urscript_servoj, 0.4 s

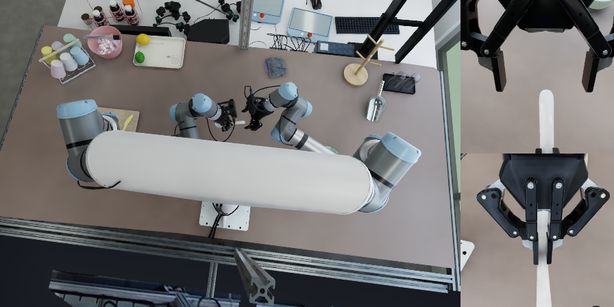R joints 40 -59 104 -60 138 -20, 383 -45 258, -15 59 -80, 97 24 -1, 87. L joints -29 -125 -116 -98 -109 -3, 363 24 252, 10 -41 -91, -97 -24 0, 13. Camera -177 -19 1624, 27 2 -96, 11 -99 1
servoj([0.6939, -1.0267, 1.8188, -1.0540, 2.4062, -0.3460]) # right
rq_move(1) # right
servoj([-0.5013, -2.1862, -2.0225, -1.7089, -1.9024, -0.0596]) # left
rq_move(217) # left

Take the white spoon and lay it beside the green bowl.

servoj([0.6906, -1.0221, 1.8201, -1.0534, 2.4097, -0.3494]) # right
rq_move(255) # left
